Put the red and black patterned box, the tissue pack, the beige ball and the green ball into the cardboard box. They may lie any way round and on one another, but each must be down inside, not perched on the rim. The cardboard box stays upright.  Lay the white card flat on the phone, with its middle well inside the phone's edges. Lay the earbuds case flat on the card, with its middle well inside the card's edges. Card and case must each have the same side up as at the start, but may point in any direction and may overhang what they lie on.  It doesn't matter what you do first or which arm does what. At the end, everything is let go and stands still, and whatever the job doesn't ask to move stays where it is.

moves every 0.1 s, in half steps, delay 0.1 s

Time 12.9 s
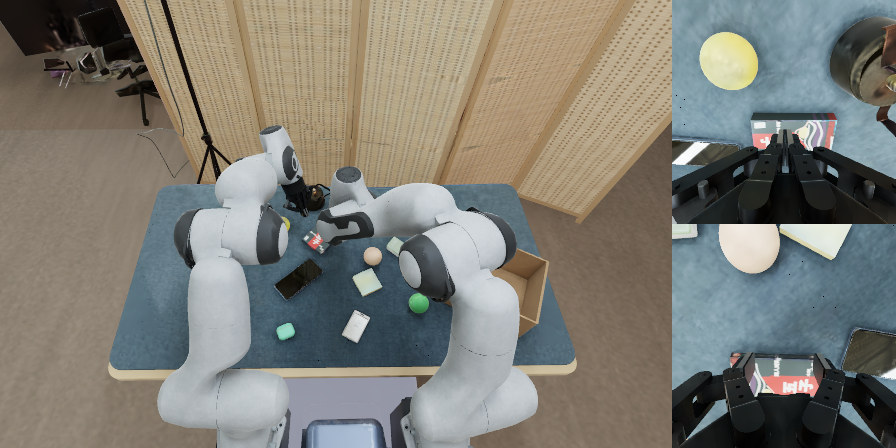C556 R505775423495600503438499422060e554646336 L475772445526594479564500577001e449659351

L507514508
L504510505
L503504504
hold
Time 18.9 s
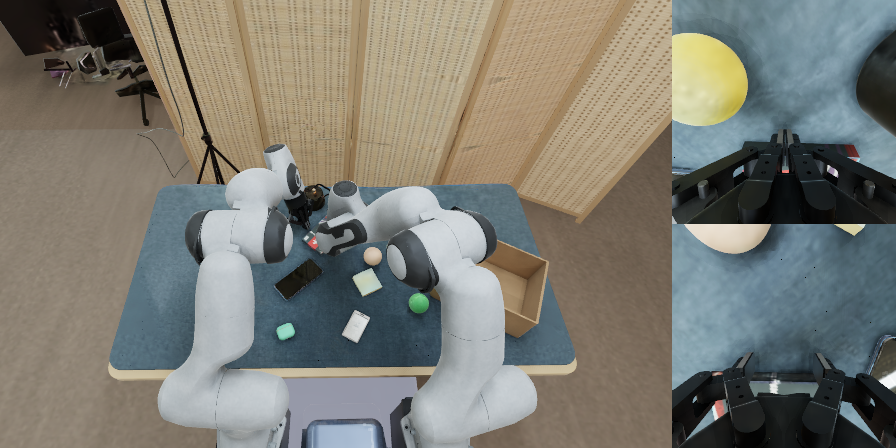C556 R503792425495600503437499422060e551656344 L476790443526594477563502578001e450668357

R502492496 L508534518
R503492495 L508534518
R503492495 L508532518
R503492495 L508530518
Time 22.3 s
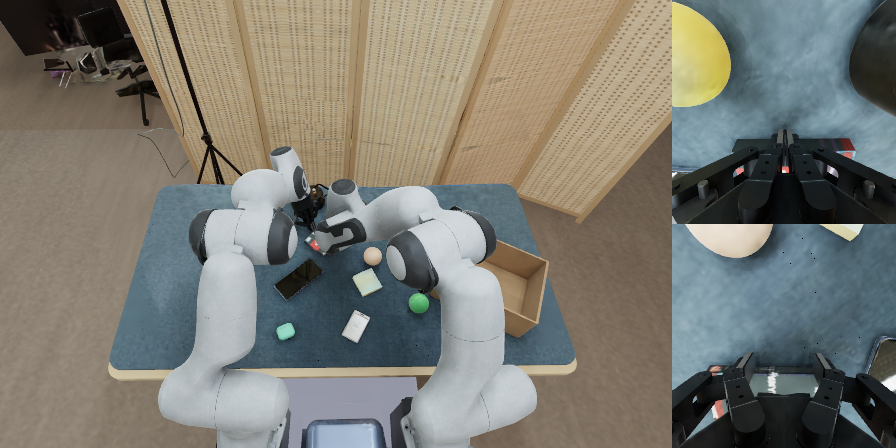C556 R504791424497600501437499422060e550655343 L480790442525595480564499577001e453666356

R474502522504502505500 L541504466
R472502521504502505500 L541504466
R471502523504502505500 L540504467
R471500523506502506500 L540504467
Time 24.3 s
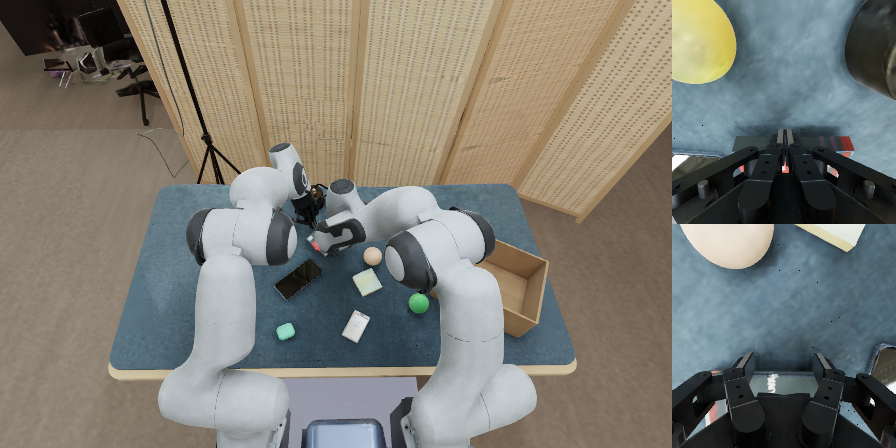C556 R505791423500600499437499422060e550655343 L482784441528593478563499577001e453663354

R471508523 L549474460484502484499
R471508523504502502500 L550478461484502482499
R471508525 L550484461486502483499
R471508525 L550488461486502483499
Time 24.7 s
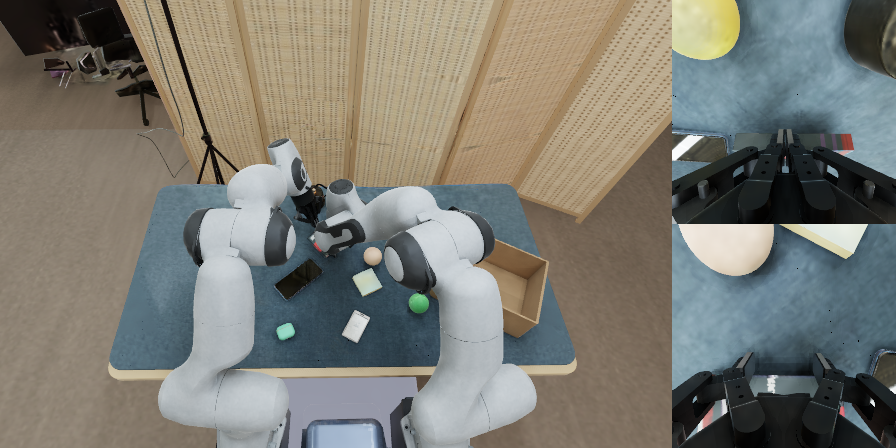C556 R506792422502600497437499422060e549655343 L484780439531592475563500578001e452661352

R473508524504500505500 L550492461488502484499
R473508524504500505500 L550494461488502484499
R474508522506500506500 L548498462487502486499
R474508522507500508500 L547500464489502487499
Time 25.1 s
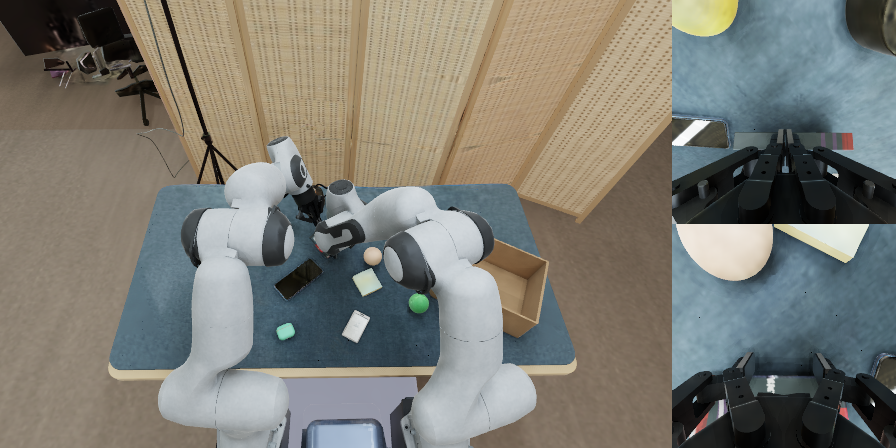C556 R507793421503600496437499423060e549656343 L487776436536589472563500578001e452660351

R475508521510500510500 L544504465489502487499
R478506520511500513500 L541508466491502488499
R478504520513500514500 L540510467491502491499
R479502518514500517500 L537514470495502493499
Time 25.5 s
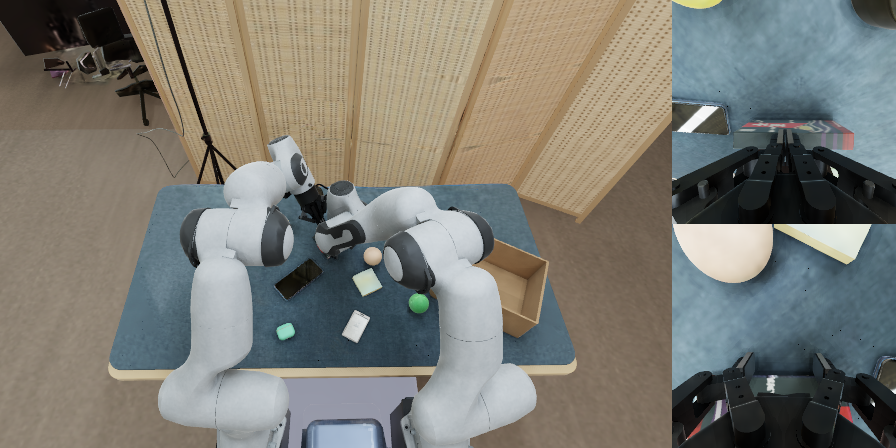C556 R507793421503600497437499423060e549656343 L491773434538587469563500577001e451659351

R480500516514500517500 L534516471497502494499
R482498513514500517500 L532516470496500495499
R482498513514500517500 L532518470
R483496511511498517500 L532518470
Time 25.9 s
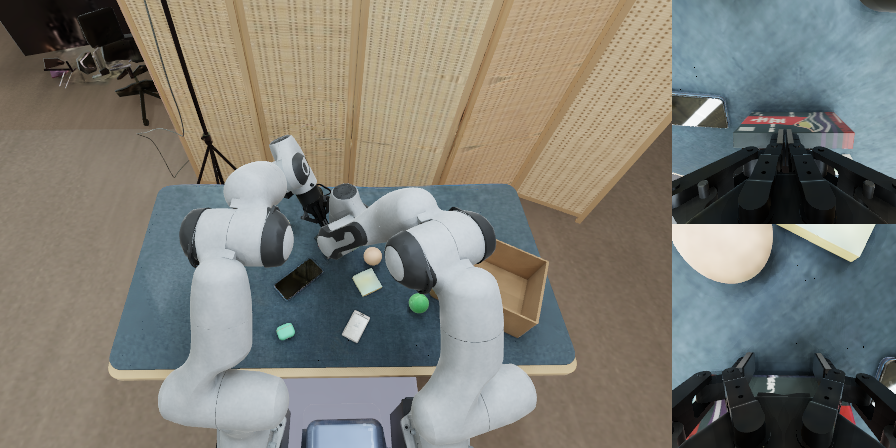C556 R507794421500600500436500423060e550655343 L493772433539586468564500577001e452658350

R483498511511498517500 L531520471
R483498511509498516500 L530522471
R483498511508498514500 L526524473
R483498511507498513500 L525526475
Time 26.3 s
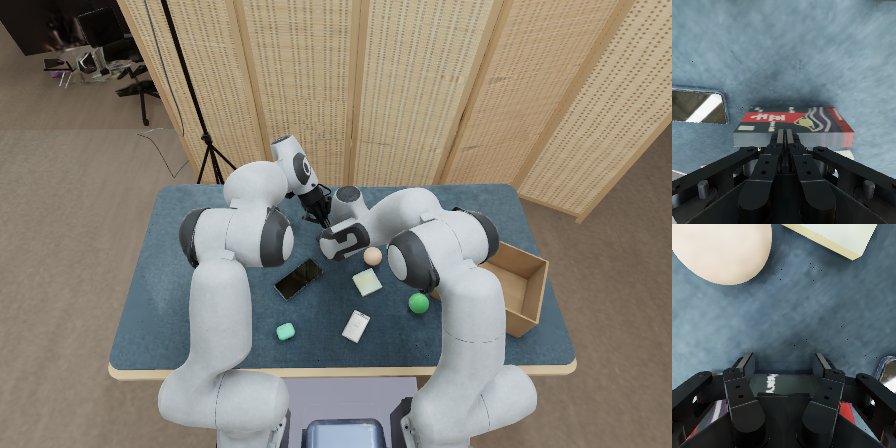C556 R507794421497600503436500423060e551655343 L494771432540586467564499577001e452657350

R483498511508498511500 L521526477
R483498511506498510500 L521528477
R483498511506498510500 L520528479
R483498511506498510500 L520528479
R483498511506498510500 L520528479
R483498511506498510500 L520528479
R483498511506498510500 L524526477
R483498511506498510500 L526526473
R495498502506498510500 L529524472
R507496492506498510500 L530524471
R518484483506498510500 L529526472
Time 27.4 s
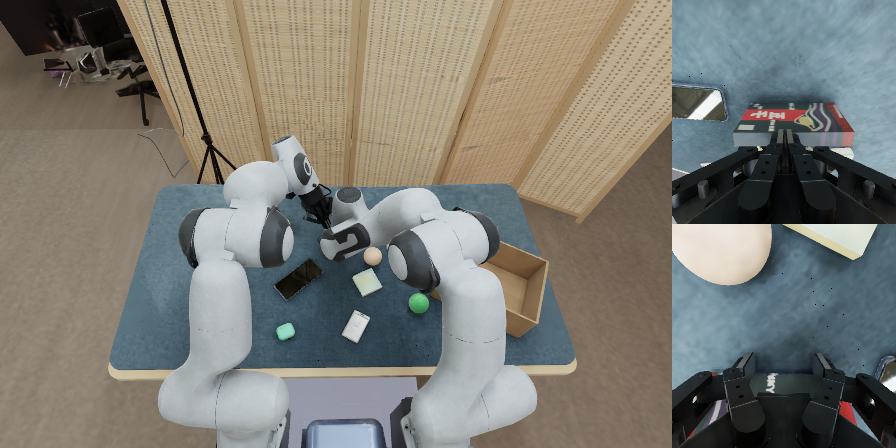C556 R507794421497600503436500423060e551654343 L495770431540585467564499576001e452657349

R530474473504498509500 L524528477
R533452468501486512500 L519530481
R531430469499476515500 L514532483
R524418472496464520500 L512534486
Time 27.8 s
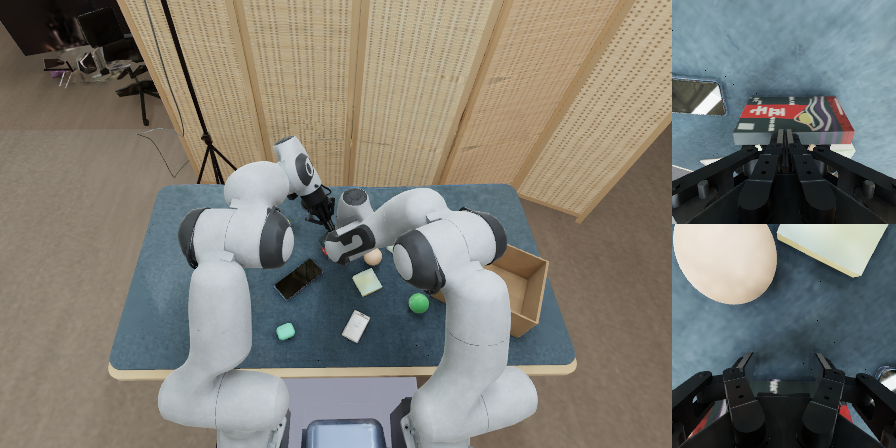C556 R511792419495600504438500422060e554651341 L497769429541585466565499576001e452656349

R523416474493458521500 L512534486
R523420474493454521500 L512534486
R521424477492450523500 L512534486
R517428482490450522500 L512534486
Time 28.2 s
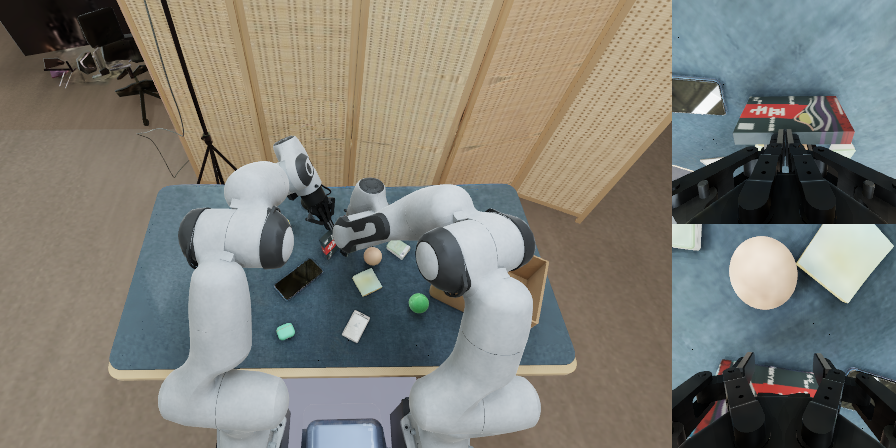C556 R514780418486599499455493411060e563645336 L497769429541585466565499576001e452656348

R514430487490450522500 L512534486
R509432500492450523500 L512534486
R502430513491450525500 L512534486
R496436528493448526500 L512534486
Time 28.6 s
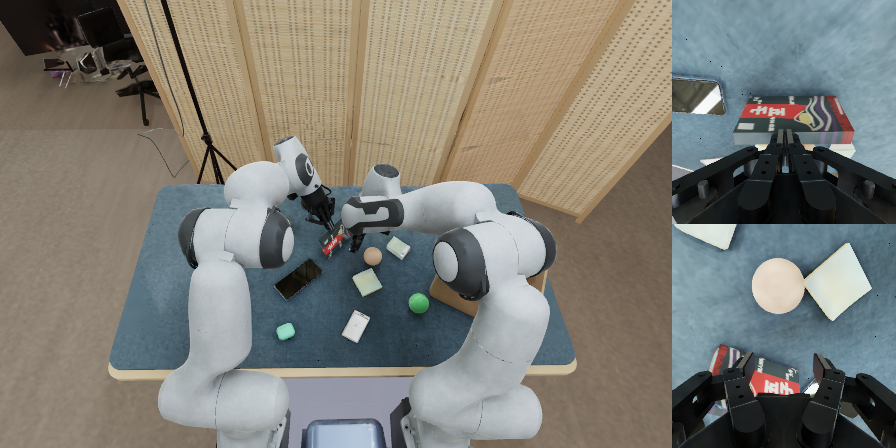C556 R518771416480597490480486403060e569642333 L497769429541585466565499576001e452656348

R492440539492448527500 L512534486
R486454551491450529500 L512534486
R477468563488450530500 L512534486
R471486571487450532500 L512534486
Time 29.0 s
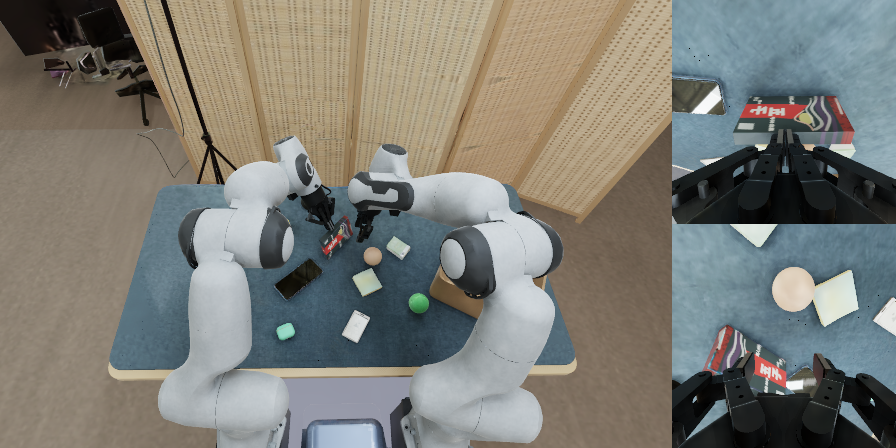C556 R520761420478595480506481402060e572644335 L497769429541585466565499576001e452656348

R467498578489448533500 L512534486
R467508582490448531500 L512534486
R469514583491448529500 L512534486
R464520583491448529500 L512534486
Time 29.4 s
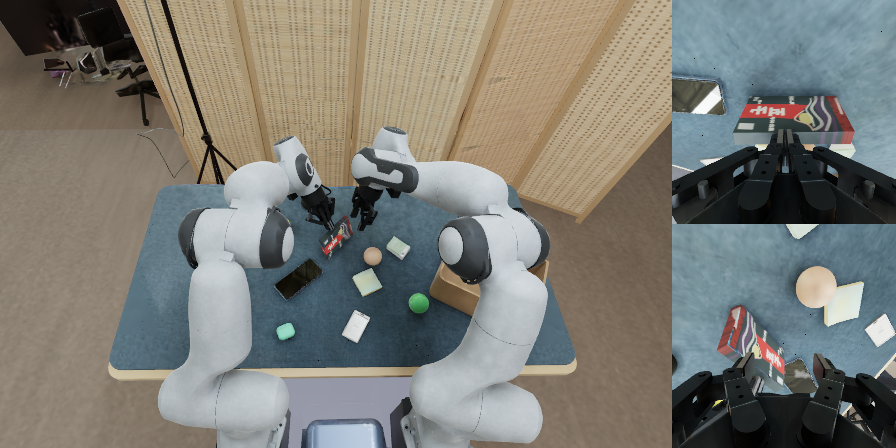C556 R519759428474591468532477408060e574653345 L497769429541585466565499576001e452656348

R462526582491446529500 L512534486
R458538568491446529500 L512534486
R456552556491448529500 L512534486
R458564532492450527500 L512534486
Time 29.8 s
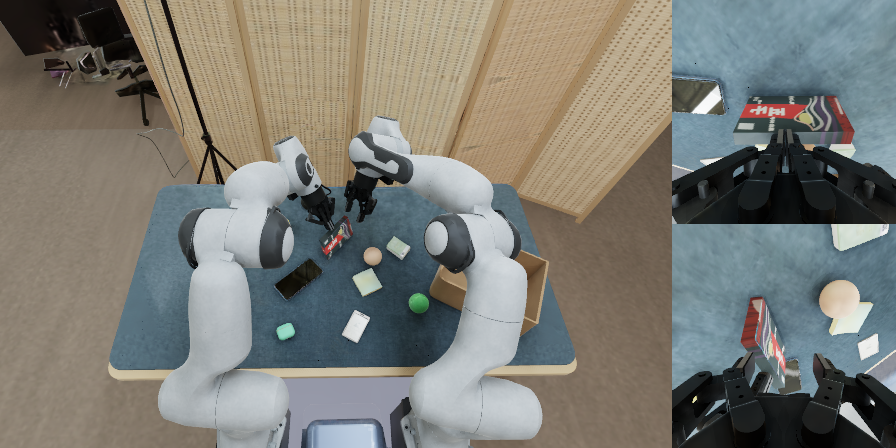C556 R516762436476587456556476421060e571670356 L497769429541585466565499576001e452656348

R462564516493456526500 L511534488
R470552509497466523500 L511534488
R476538503499478518500 L511534488
R482526499501486514500 L509534487
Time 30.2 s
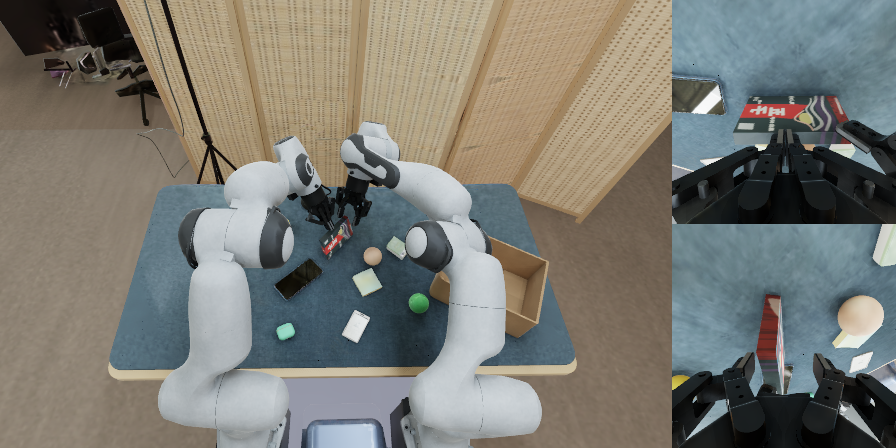C556 R511771437478583448572477434060e565686362 L497769429541585466565499576001e452656348

R487518495502490513500 L511534488
R487514495503492511500 L511534488
R486514492503494511500 L509534487
R486518492503494511500 L511534488
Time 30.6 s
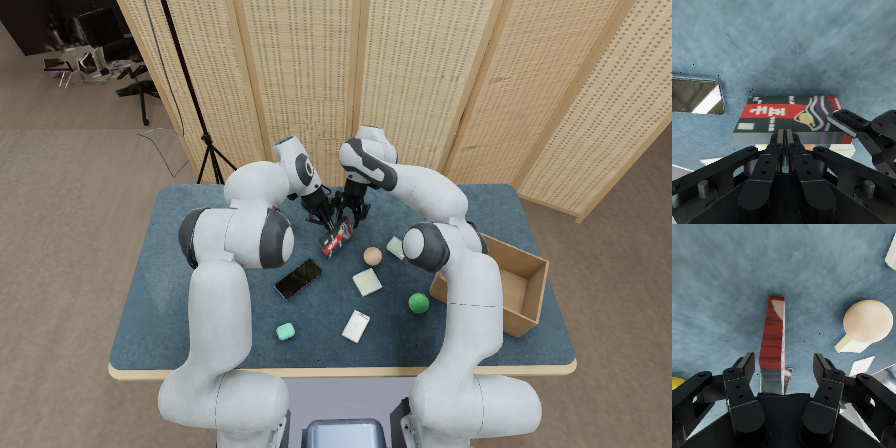C556 R511774436479582446574478436060e564689363 L497769429541585466565499576001e452656348

R484520491503494511500 L511534488
R486518492504494509500 L509534487
R487514495504496509500 L511534488
R489510499506496510500 L509534487
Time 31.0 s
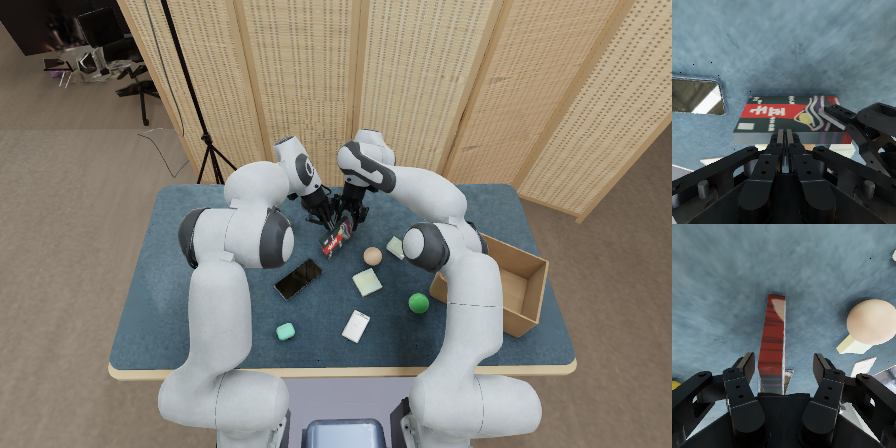C556 R509777435479581446574477437060e564689363 L497769429541585466565499576001e452656348

R493504501506496510500 L509534487
R495502502504496509500 L511534488
R496498500504496509500 L511534488
R495498502504496509500 L511534488
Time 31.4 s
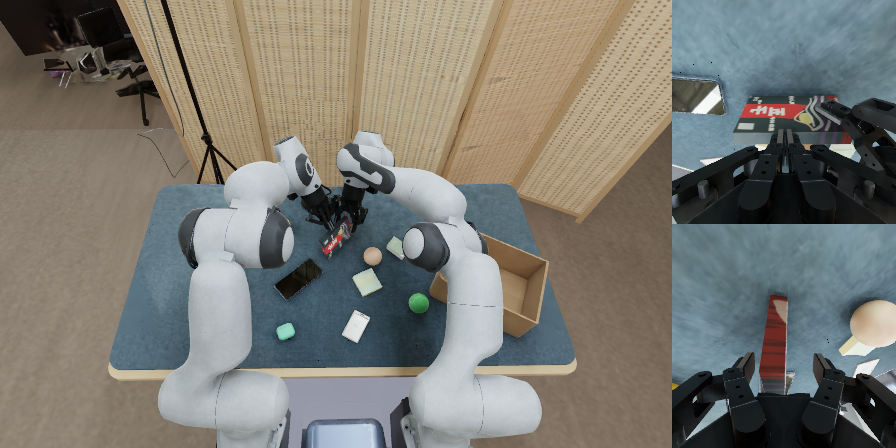C556 R509778434479582446574478437060e564689363 L497769429541585466565499576001e452656348

R496498500504496509500 L511534488
R495496497502496508500 L509534487
R497494496 L509534487
R497494496 L511534488
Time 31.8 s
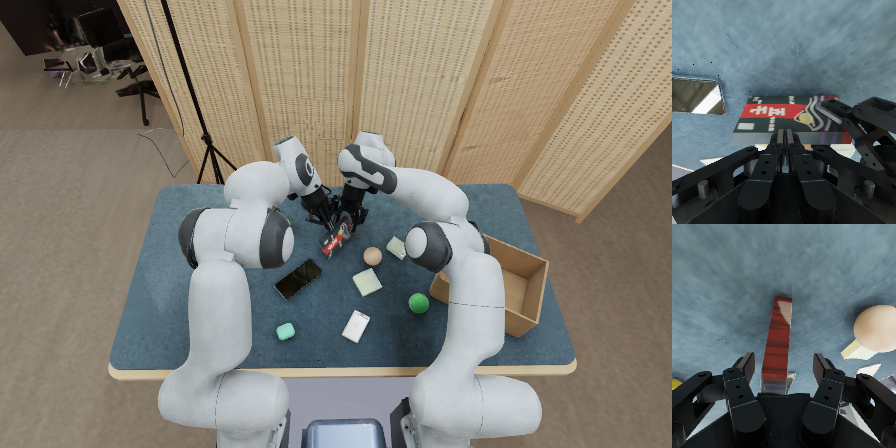C556 R509778435477582447576482438060e565688363 L497769429541585466565499576001e452656348

R496496498 L509534487
L509534487
L509534487
L511534488
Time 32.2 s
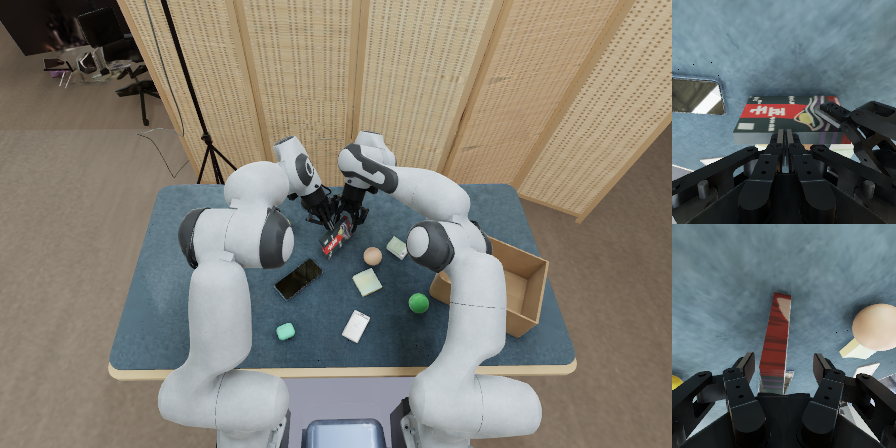C556 R509777434477582447577482438060e566687363 L497769429541585466565499576001e452656348

L511534488
L509534487
L509534487
L509534487
L511534488
L509534487
L509534487
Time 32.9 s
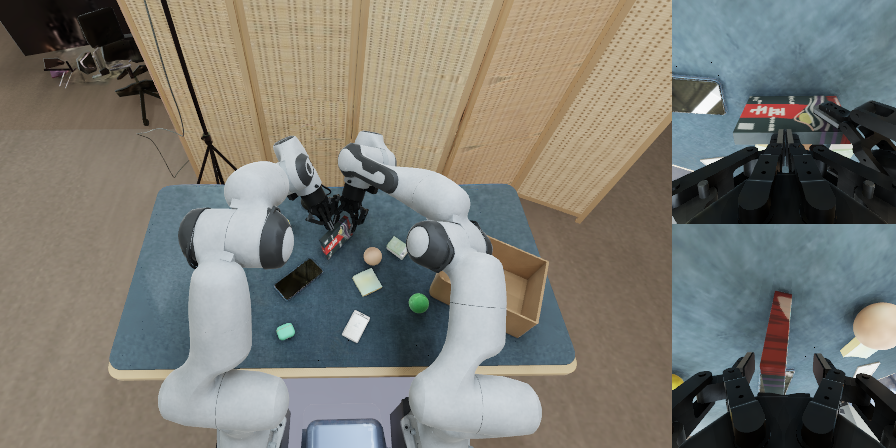C556 R508777434476582447577482438060e566687363 L497769429541585466565499576001e452656348

R501502503 L509534487
R501504503 L509534487
R501504503 L509534487
R501502503 L509534487
L509534487
L509534487
L509534487
R498502504500500500460 L509534487
R498502504500500500460 L509534487
R499502502500500500460 L509534487
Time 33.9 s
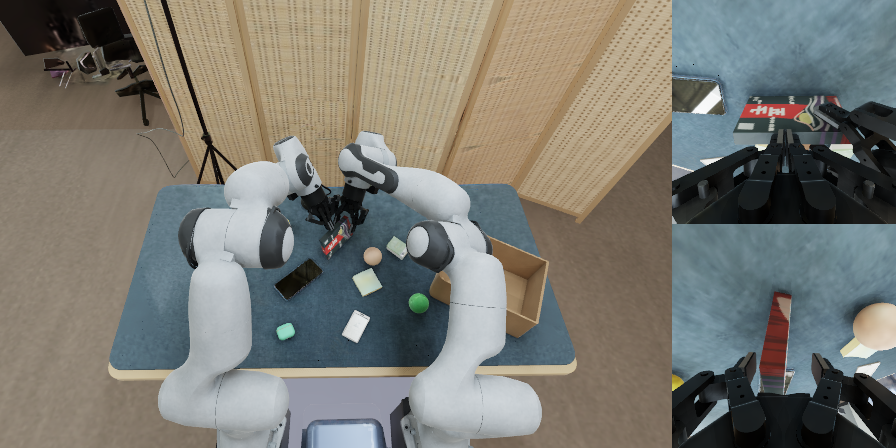C556 R509777434476582447576482438050e566687363 L497769429541585466565499576001e452656348

R497502501500500500460 L509534487
R498500499498500499472 L508534489
R499502497498500499481 L508530493
R499502497498500499481 L507530492
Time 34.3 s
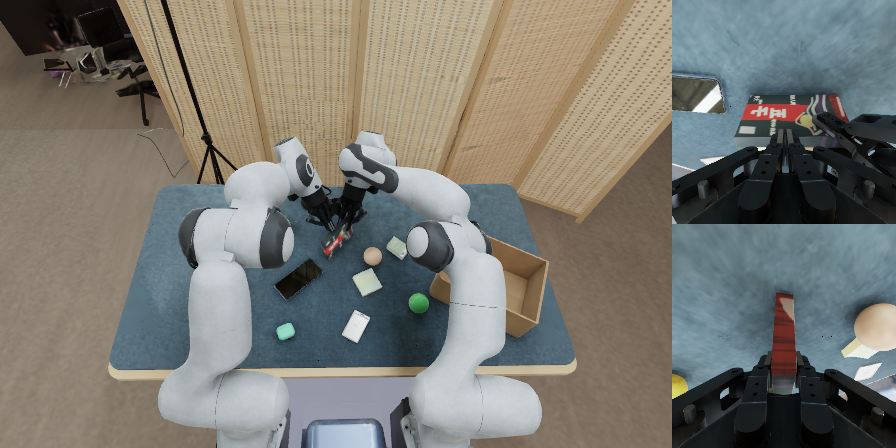C556 R508777435476582448576483438019e566687363 L498770429541585466565499576001e452656348

R499502497498500499481 L507530492
L507530492
L507530492
L507530492
L508530493
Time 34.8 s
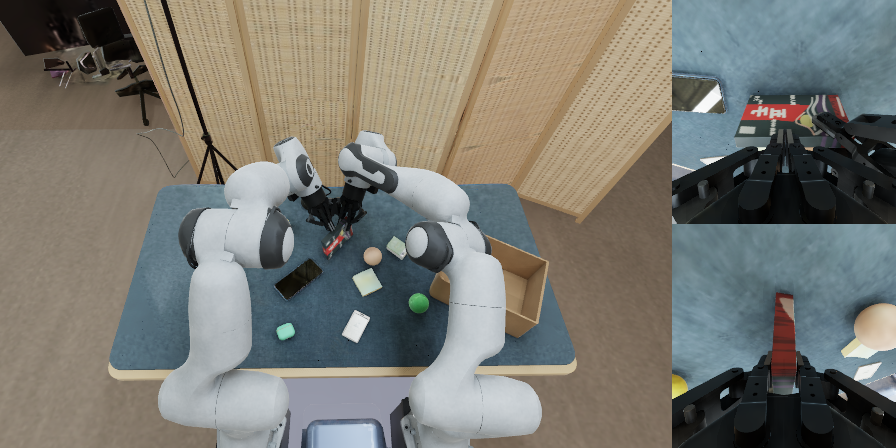C556 R508777435476582447576482438019e566688363 L498770429541585466565499576001e452656348

L507530492
L507530492
L507530492
L507530492
L507530492
L507530492
L507530492
L507530492
L506524494
L506516494
L505506496
L502496496
L501482498
L497468501
L473452499503498506499
L448440495508498511499
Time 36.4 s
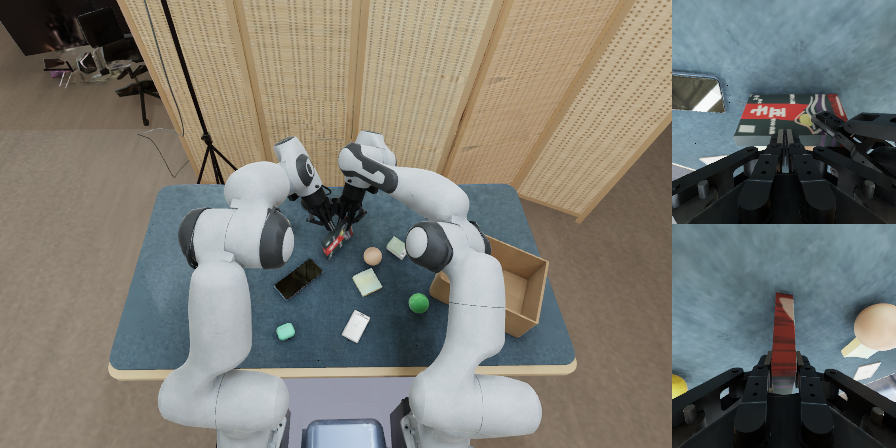C556 R508777435476582447576482438019e566688363 L498769429541585466564499577001e452655348

L424446493515498522499
L408458489523500533499
L403472491529500539499
L408482489532500542499
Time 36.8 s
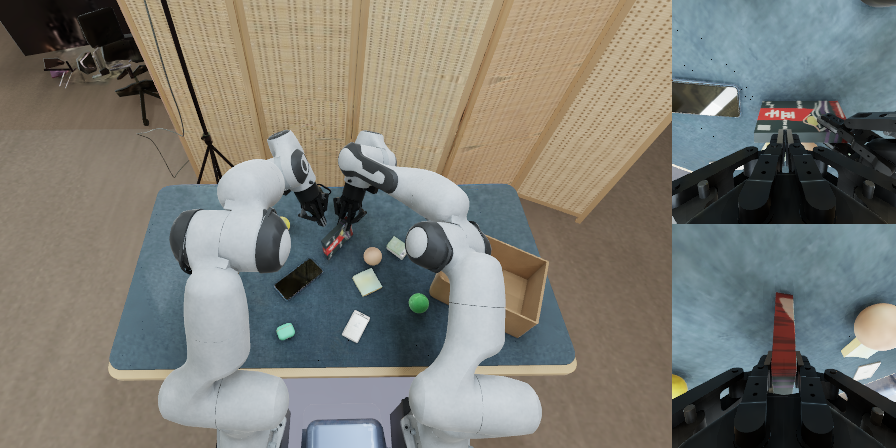C556 R508777435476582447576482438019e566688363 L489763429534590473564499577001e451649342

L414490487533500543499
L415492488533500543499
L416494491533500543499
L413492492534500541499
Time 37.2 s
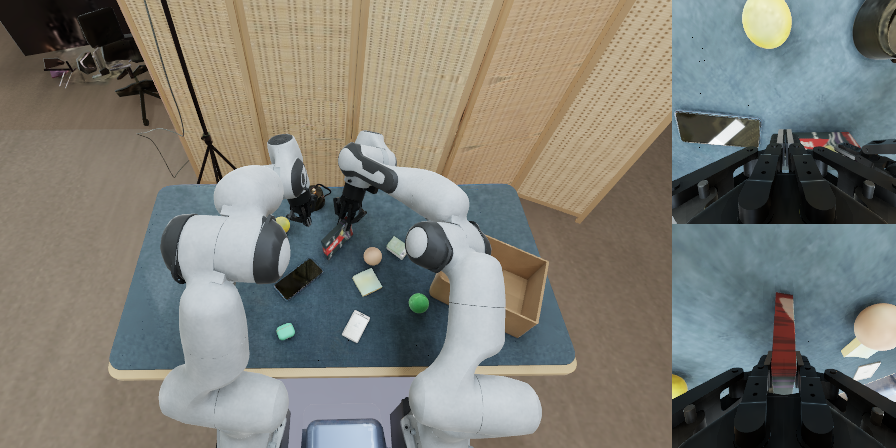C556 R508777435476582447576482438019e566688363 L477763429515598487564500577001e452642334

L439490494525500529499
L464488494516500518499
L483486498509500509499
L488488505507500508499
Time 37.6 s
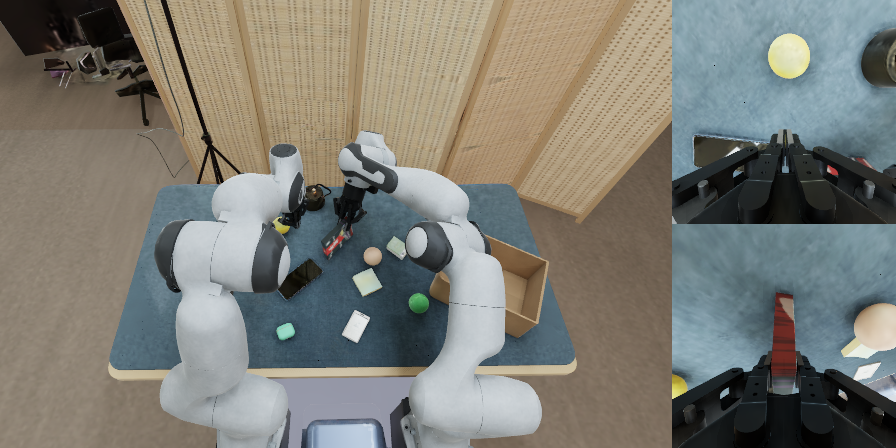C556 R508777435476582447576482438019e566688363 L469763427503600497564500577001e453639329

L489488508505500507499
L493490505504500505499
R501474498 L496492503
R501446498502500501490 L497496501
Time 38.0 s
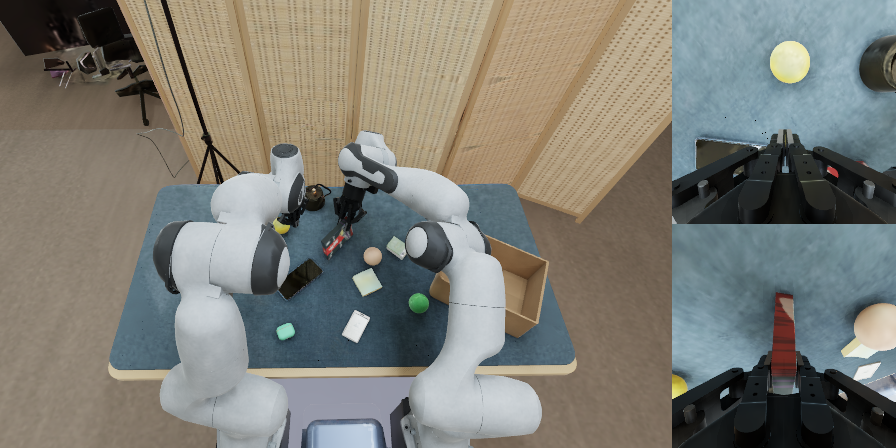C556 R508777435476581447576482438019e566687363 L468762428500600500564500577001e453638328

R517420493505502503490
R534398491509502505490
R552382483512502507490
R574388472514502508490
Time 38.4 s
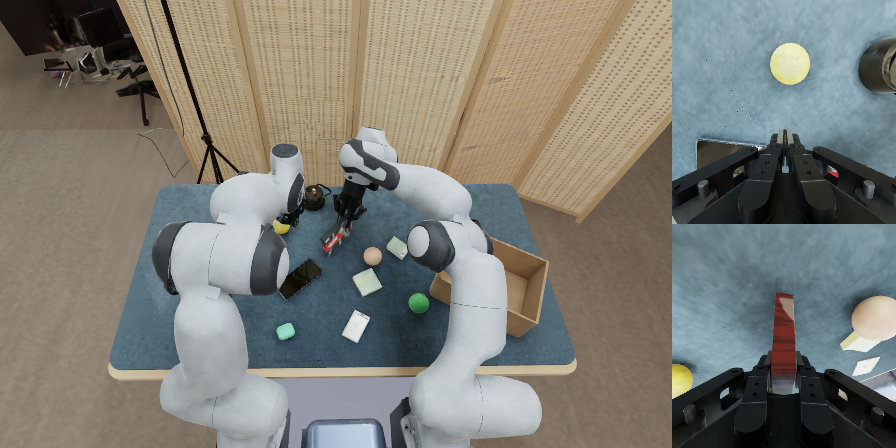C556 R509771435474582448576484437019e567684362 L467762428500600500564500577001e453638327

R589404462516500509490
R597420455517500507490
R579444454513500505490
R577454451513500505490
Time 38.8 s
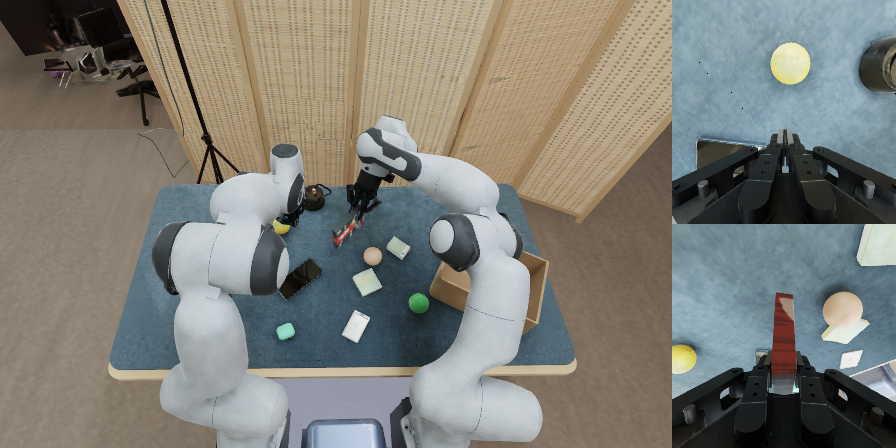C556 R519759434470583453575491435019e576670356 L467762428500600500564500577001e453638327

R577458451515498506490
R584456450517498507490
R572460455515498506490
R579460454516500504490
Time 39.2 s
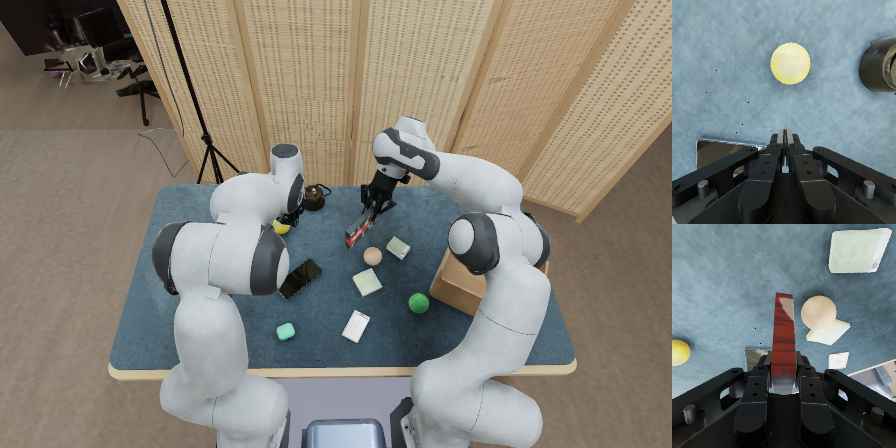C556 R529754430466584457575497434019e582660349 L467762428500600500564500577001e453638327

R582462453516500504490
R588462450518500505490
R575466454516500504490
R578466453516500504490
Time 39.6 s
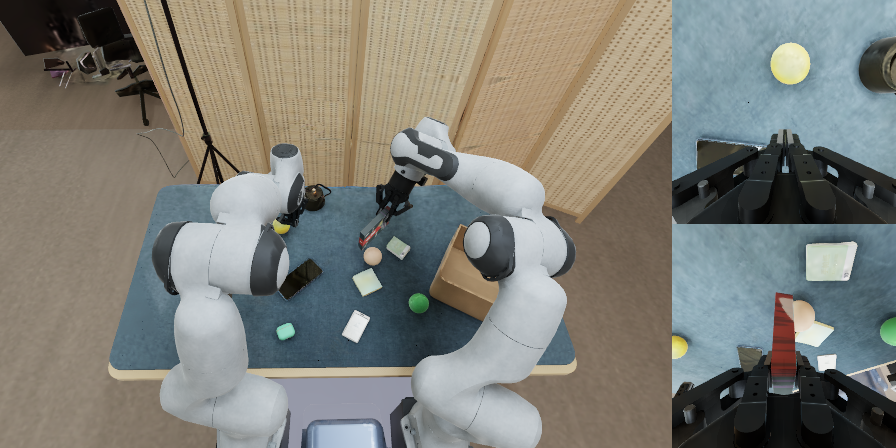C556 R540750427462584461575503433019e587652342 L467762428500600500564500577001e453638327

R580466453517500502490
R587466449517500502490
R572470455515500501490
R578470453515500501490
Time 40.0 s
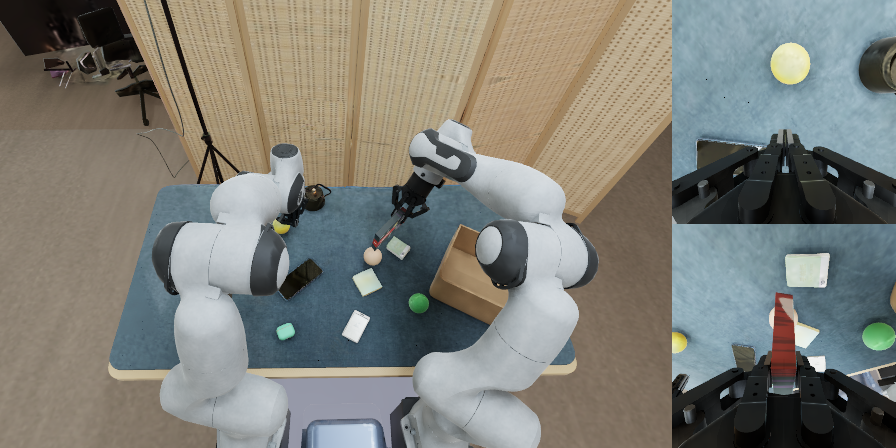C556 R551746423459585466574509433019e590646334 L467762428500600500564500577001e453638327

R580470453517500502490
R586468451517500502490
R574474456515502501490
R578474453515502501490
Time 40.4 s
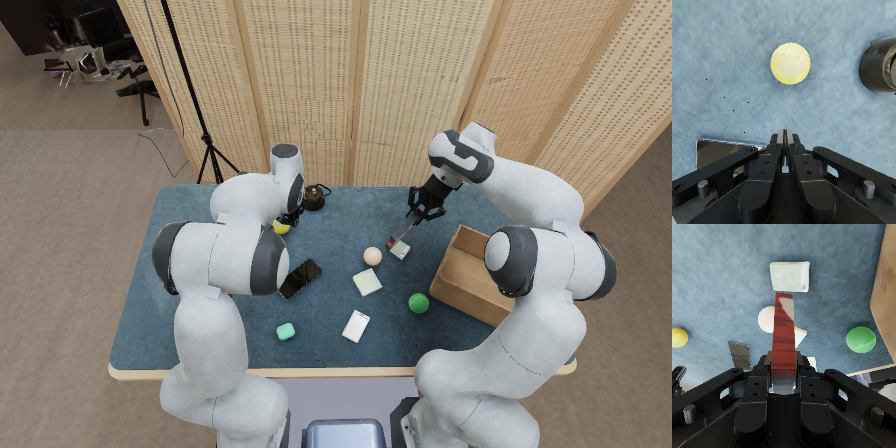C556 R562742419455584471573515433019e591642327 L467762428500600500564500577001e453638327

R579472452515502501490
R588472447515500501490
R576476452514500499490
R580474450513500500490
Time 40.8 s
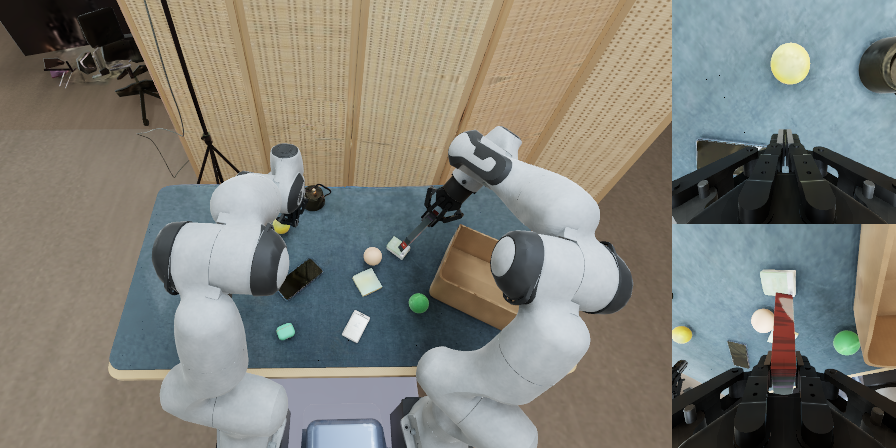C556 R573739416452584476571522433019e592638321 L467762428500600500564500577001e453638327

R579472447513500500490
R585468444512500502490
R570472447511500501490
R572472446511500501490
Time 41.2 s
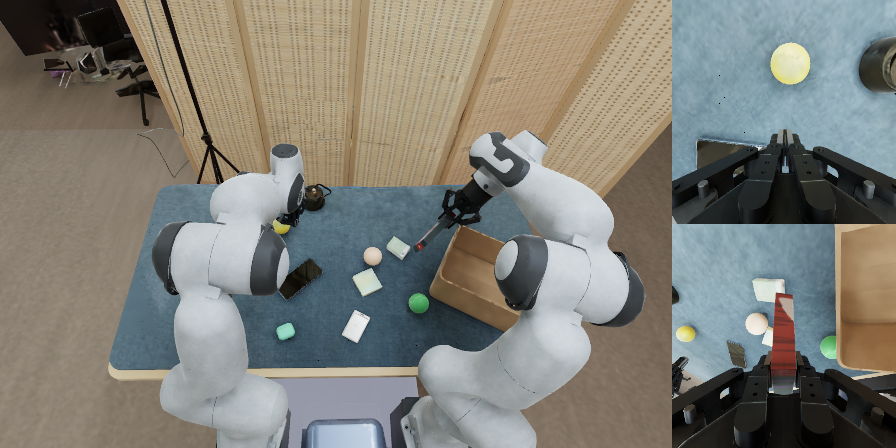C556 R585736413449584482570528434019e592636317 L467762428500600500564500577001e453638327

R575472445511500501490
R582470442512500504490
R568474446510500503490
R572478446510502503490
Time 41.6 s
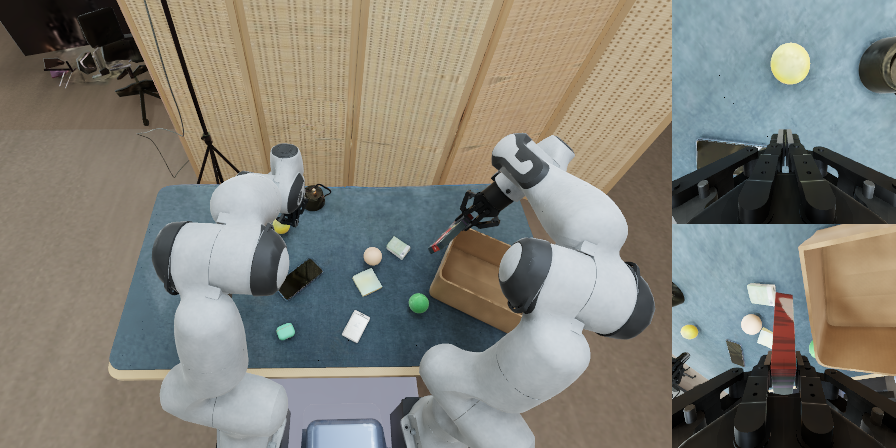C556 R596733409447583486569533435019e592634313 L467762428500600500564500577001e453638327

R570482447510500503490
R566484449510500503490
R560484453510500503490
R543484459508500502490
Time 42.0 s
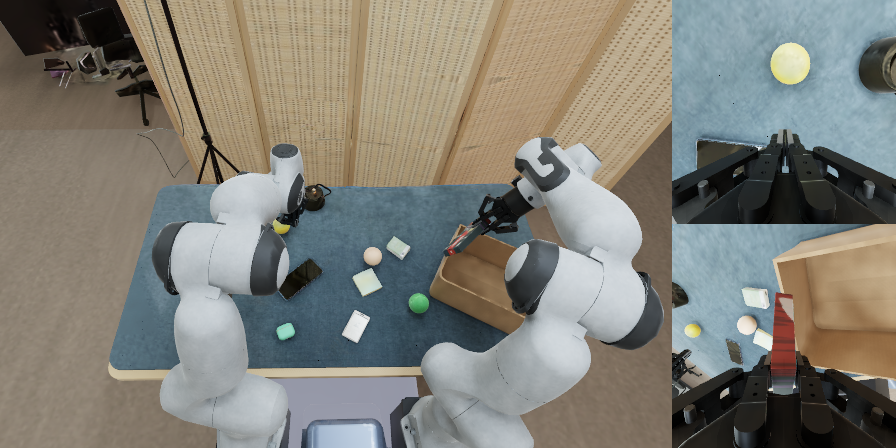C556 R607732405444582491567538436019e594634311 L467762428500600500564500577001e453638327

R532492465506500501490
R524498468
R521502470504498500490
R518504471
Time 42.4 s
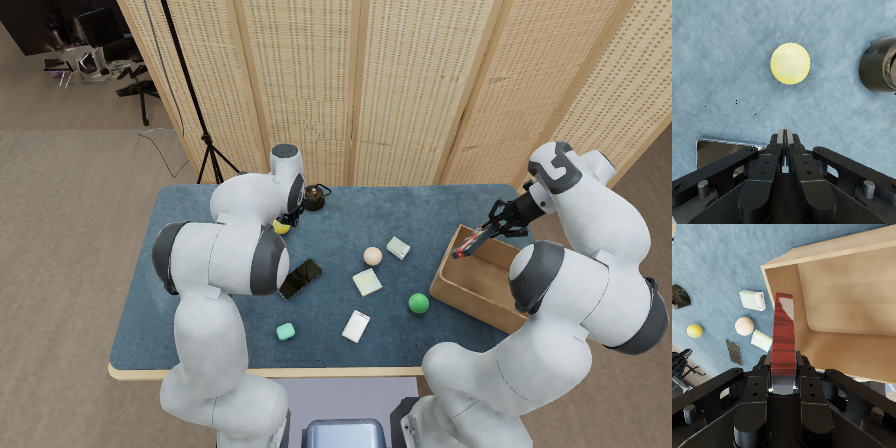C556 R612732402443582493566541436019e595634310 L467762428500600500564500577001e453638327

R518508471504498500490
R517510473506500501490
R518512476
R518512476
